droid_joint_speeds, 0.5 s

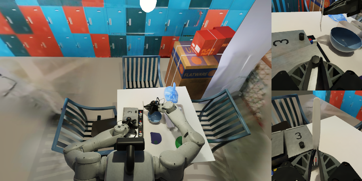R joints -41 -43 29 -70 42 10 45, 553 -123 132, 38 75 -54, 89 -45 0, 9. L joints 63 -52 -23 -110 -69 18 36, 435 -35 94, 67 -48 -56, -45 -87 20, 17. Camera -123 -10 1219, 62 -2 -78, -1 -100 2

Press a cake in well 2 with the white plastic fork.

[0.00, 0.00, 0.00, 0.00, 0.00, 0.00, 0.00, 1.00, -0.07, -0.14, 0.09, 0.07, 0.06, 0.19, 0.22, 0.56]
